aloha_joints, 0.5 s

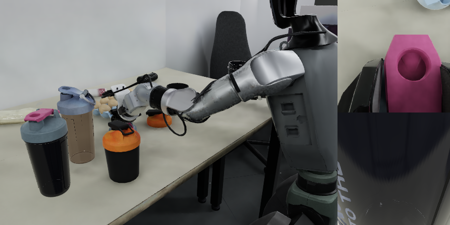R joints -27 -36 -17 60 31 -25 54, 348 -336 45, 97 22 -7, 22 -97 -2, 69. L joints -65 36 -14 48 -29 37 -14, 467 190 43, 78 -18 -60, -21 -98 1, 34. Camera -230 706 411, 63 -68 -37, -73 -68 0
[-1.140, 0.632, -0.251, 0.846, -0.500, 0.651, -0.244, 0.42, -0.468, -0.636, -0.291, 1.054, 0.548, -0.431, 0.942, 0.84]

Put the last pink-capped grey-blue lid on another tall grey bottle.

[-1.113, 0.735, -0.287, 0.582, -0.525, 0.788, -0.345, 0.00, -0.413, -0.648, -0.282, 0.888, 0.558, -0.347, 0.911, 0.34]
